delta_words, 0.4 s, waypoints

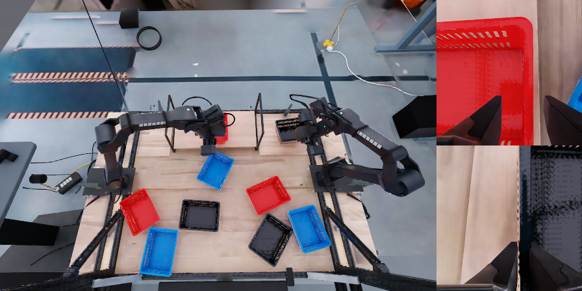R 362 813 428, -27 95 15, -14 -20 97, 5. L -23 786 422, 35 92 19, 0 20 -98, 24. Camera 916, -1 90 44, 100 1 0

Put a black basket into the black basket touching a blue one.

R up 35 tipaway 0 close 5 L up 22 tipright 1
